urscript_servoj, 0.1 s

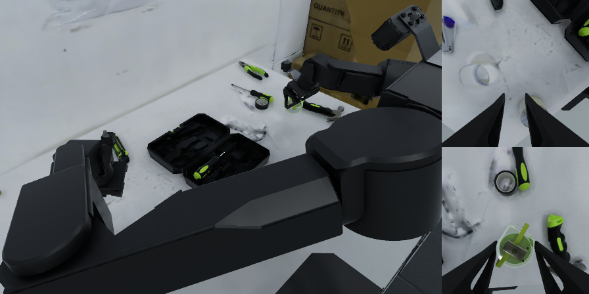R joints -27 46 39 -102 -47 -40 77, 438 -319 75, 33 -3 -94, -9 -100 0, 64. L joints 72 -59 -90 80 76 -23 -57, 478 346 118, 18 -19 -96, -71 -70 0, 34. Camera -56 514 708, 53 -52 -67, -70 -71 0
servoj([-0.4679, 0.7972, 0.6745, -1.7850, -0.8277, -0.7038, 1.3434]) # right
rq_move(93) # right
servoj([1.2543, -1.0338, -1.5623, 1.3921, 1.3344, -0.3987, -0.9905]) # left
rq_move(168) # left

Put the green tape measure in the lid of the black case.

servoj([-0.4725, 0.7986, 0.6702, -1.7852, -0.8322, -0.6987, 1.3412]) # right
rq_move(197) # right
rq_move(166) # left
